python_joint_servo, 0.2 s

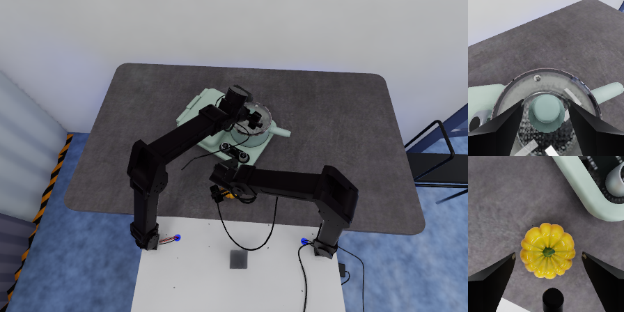R joints 66 102 66 -38 15 37, 195 16 59, 32 14 -94, 43 -90 2, 88. L joints -37 114 97 -22 1 0, 448 -46 180, 60 -47 -64, -62 -79 0, 55. Camera -124 -12 920, 46 3 -89, 3 -100 -1
right.servo_j([1.149, 1.779, 1.147, -0.663, 0.270, 0.643])
right.gripper.move(0.088)
left.servo_j([-0.639, 1.997, 1.691, -0.377, 0.015, -0.001])
left.gripper.move(0.055)

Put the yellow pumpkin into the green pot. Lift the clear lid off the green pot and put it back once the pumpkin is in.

right.servo_j([1.144, 1.799, 1.138, -0.627, 0.259, 0.628])
